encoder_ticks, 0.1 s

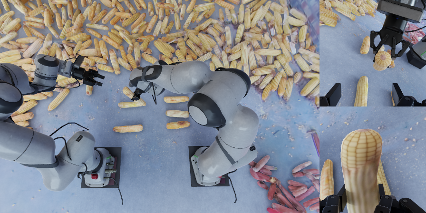R joints 20 24 22 -126 57 152 -86, 397 120 176, -15 55 -82, 94 -18 -29, 46. L joints 61 31 -41 -120 -34 103 105, 469 307 255, -17 -89 -43, -86 -8 51, 77. Camera -9 -48 1165, 32 0 -95, -1 -100 0
2279,2318,2297,614,2693,3778,1070,46,2741,2404,1587,684,1659,3225,3238,77

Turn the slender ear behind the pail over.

2181,2301,2333,608,2835,3708,919,6,2725,2380,1559,643,1614,3265,3240,78
